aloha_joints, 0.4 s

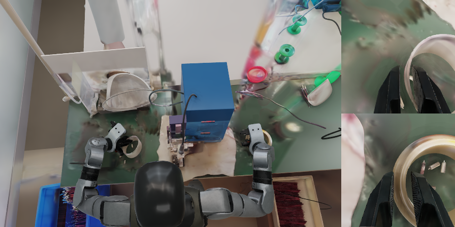R joints 1 -52 -23 -6 23 68 33, 227 -354 32, 49 -1 -87, 6 -100 4, 17. L joints -22 47 -8 -8 -13 50 -61, 277 138 39, 28 -63 -73, -80 -57 18, 11. Camera 5 -26 1050, 34 -1 -94, -9 -100 -2
[-0.379, 0.820, -0.145, -0.142, -0.220, 0.870, -1.065, 0.14, 0.016, -0.901, -0.394, -0.108, 0.394, 1.179, 0.584, 0.20]

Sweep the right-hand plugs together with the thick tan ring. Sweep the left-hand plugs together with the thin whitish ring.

[-0.386, 0.825, -0.145, -0.144, -0.234, 0.872, -1.073, 0.00, 0.016, -0.901, -0.394, -0.108, 0.394, 1.179, 0.584, 0.00]
